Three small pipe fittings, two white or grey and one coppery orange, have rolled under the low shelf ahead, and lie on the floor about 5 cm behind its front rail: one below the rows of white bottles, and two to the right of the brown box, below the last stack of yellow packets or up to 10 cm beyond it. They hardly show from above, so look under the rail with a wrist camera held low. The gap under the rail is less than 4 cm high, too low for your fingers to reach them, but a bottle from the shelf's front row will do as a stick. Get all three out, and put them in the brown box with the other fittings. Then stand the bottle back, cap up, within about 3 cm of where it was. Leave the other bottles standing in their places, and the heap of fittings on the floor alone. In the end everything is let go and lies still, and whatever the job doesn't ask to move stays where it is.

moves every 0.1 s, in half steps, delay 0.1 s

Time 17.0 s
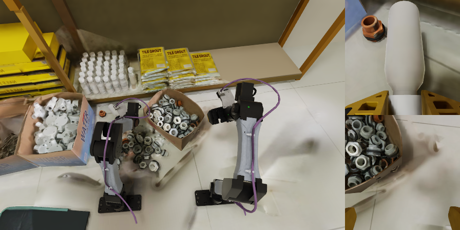C557 R552674365481583553594500533085 L422732400442558557575510565027

R442490526531444509500 L563388499522572513490
R440490524531442509500 L559390494522572513490
R440492524531442509495 L562392491522574513490
R442494524531442509495 L564394489520574513490
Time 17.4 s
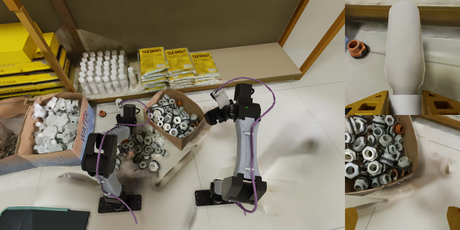C557 R546675368466576555584497555082 L430721398462555575592514536027

R442498526529442508495 L567396485520576513490
R442502526527442510500 L565398481520574513490
R440506526525442510495 L564404475518574513490
R438506521525440510500 L565412469514576514490
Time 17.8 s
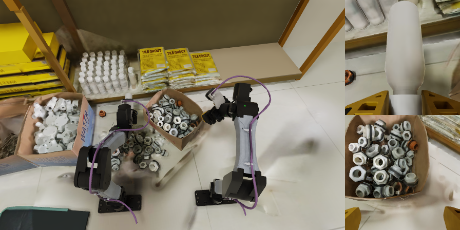C557 R540675372452569554568491573076 L439709396488549586598518504027

R437504519525440512500 L570424464510576514490
R439502517525442512500 L574430462510576514490
R439498517527442512495 L588430466512578514490
R439492517529442512495 L595422469516580512490
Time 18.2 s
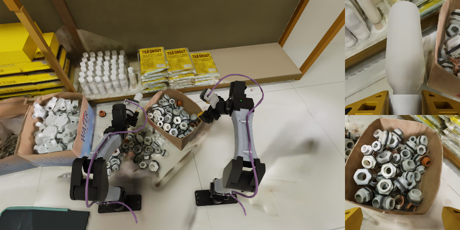C557 R533679376437564545548486587072 L448704391515551585592524470027

R441486518531442512494 L599422472519580511490
R441482516530442514500 L602424468519578511490
R442484510528442514500 L602430466517578509490
R441488506524442514500 L606440465515580510490
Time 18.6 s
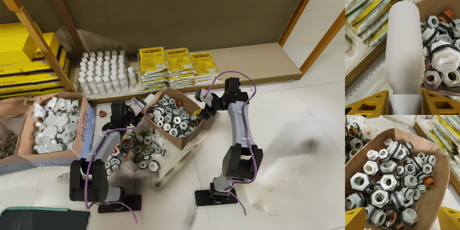C557 R527680381426557536525475593066 L459698388540551576575530441027

R441492500520442515495 L604450462513580510490
R442494496518444515495 L602462462509578509490
R445494490514446516495 L595468459507574509490
R447494488512448516500 L589468458507572507490
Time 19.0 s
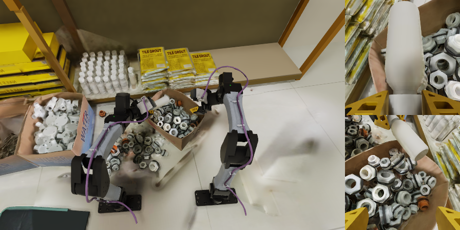C557 R520681386418553522501462592061 L473692386561553560547537420027

R458492484506458515500 L568470459507558505490
R465492477500468514500 L552474463506546501490
R476490472494480513500 L533480468504530499490
R480486473490488513500 L522480477503520494490
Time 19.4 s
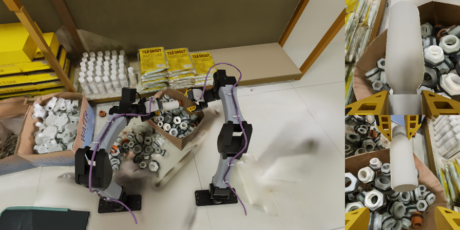C557 R516681387414551511484454587059 L482690383571556544524540411027

R483488477488492512500 L515480482503514492490
R483490479486494512500 L514478486503510492490
R484490482486494512500 L514476490505510491490
R484490482486496512500 L514474490505508491490
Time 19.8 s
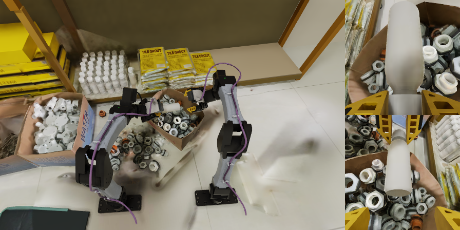C557 R515681386414550509482453586059 L483691382572557540520539410027

R486492484486496510500 L511476492505508493490
R492494487489498506500 L509478495505504495490
R495498491492500503500 L505480497505502497490
R499500496 L502486498
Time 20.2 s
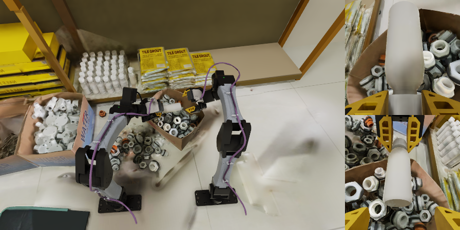C557 R513680385412547505482456588059 L484689381575554538518539410027

L500488500
L500490500
L498490500
L498490500
L498492502
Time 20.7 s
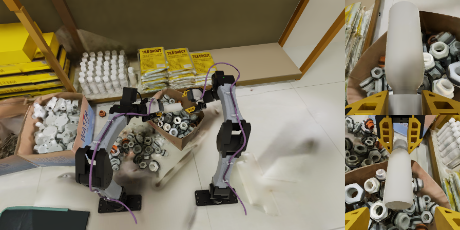C557 R513680384411546505482457588059 L484689381575554538518539410027

L498496502
hold
hold
hold
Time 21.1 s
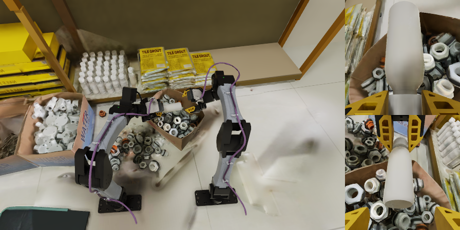C557 R513680384411546505482457589059 L484688381575553539518540410027

R488512500
R475522503
R469528504502500500500
R479512505508500501500
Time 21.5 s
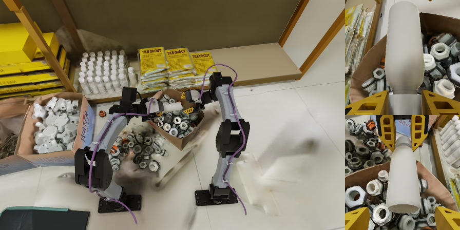C557 R511683384411546502482462591059 L484688381575553539518540410027

R487502508512502500500
R489494508514502500500
R487496506514502500500
R485494504514500500500
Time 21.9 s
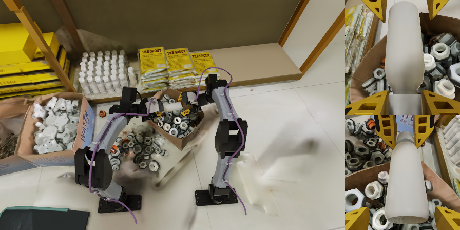C557 R508687384411546501482463591059 L484688381575553539518540410027

R487494504514502500500
R489494505514502500500
R489494505512502500500
R493490505514502500500
